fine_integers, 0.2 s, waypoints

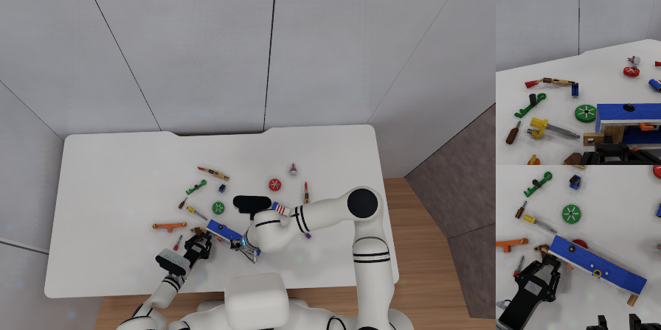R 227 32 198, 0 17 -98, -1 -98 -17, 30. L 283 161 46, 75 -43 -50, -49 -87 1, 24. Camera 68 22 1350, 34 -1 -94, -3 -100 0
22666,3245,19817,-29675,107,82,3008,28341,16088,4633,24377,-6325,14000,2384

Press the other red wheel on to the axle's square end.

22615,3277,19899,-29677,83,84,2974,28540,16082,4033,24360,-6496,13974,661
